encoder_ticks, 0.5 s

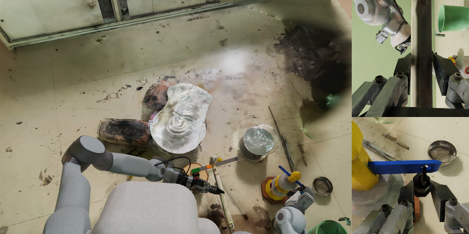R joints -110 46 46 107 76 -10 39, 298 -590 210, 52 -48 -70, -67 -74 0, 21. L joints 3 -76 98 -71 44 -16 -51, 256 -228 281, -27 -96 0, 0 0 -100, 26. Camera -7 -37 1476, 45 1 -89, 5 -100 2
799,2569,2572,3270,2910,1939,2488,21,2079,1179,3167,1241,2550,1863,1463,26

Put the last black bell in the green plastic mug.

806,2596,2533,3250,2818,2037,2469,0,2079,1179,3167,1241,2550,1863,1463,0
